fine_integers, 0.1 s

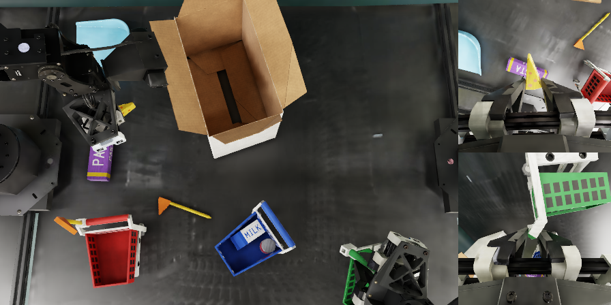R -182 -192 139, 42 7 -90, -87 32 -38, 11. L 47 223 190, -1 -1 -100, -92 -40 1, 22. Camera -165 8 802, 24 3 -97, 1 -100 -3
-18204,-19191,13861,-16042,22134,-2803,1120,4741,22259,19000,26169,-17145,40,2216

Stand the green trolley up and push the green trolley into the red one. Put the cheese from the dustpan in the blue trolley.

-18940,-18479,15082,-13612,22342,-980,0,-801,17650,20103,25448,-18247,-86,1480
